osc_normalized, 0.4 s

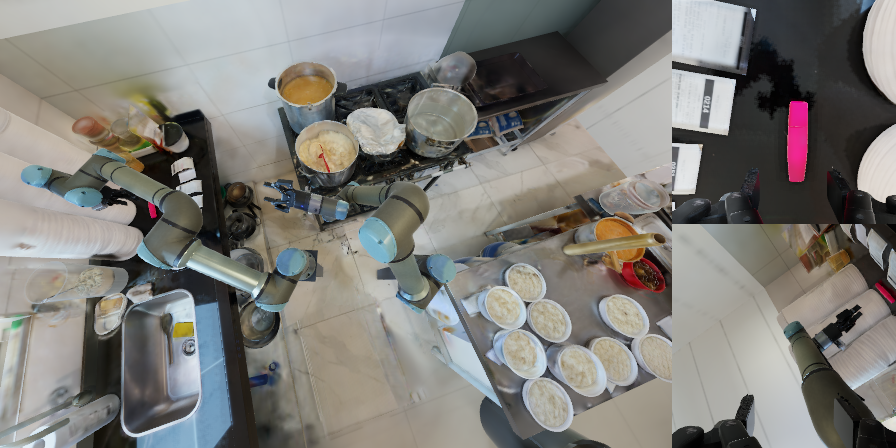R 248 399 339, 14 97 19, -54 23 -81, 61. L 270 1169 139, 13 7 -99, -50 87 0, 53. Camera -67 105 996, 29 3 -96, 4 -100 -2

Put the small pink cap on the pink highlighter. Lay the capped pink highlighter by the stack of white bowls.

[0.000, 0.000, 0.000, 0.000, 0.000, 0.000, -0.41, 0.003, -0.005, -0.002, 0.000, 0.000, 0.000, -0.20]
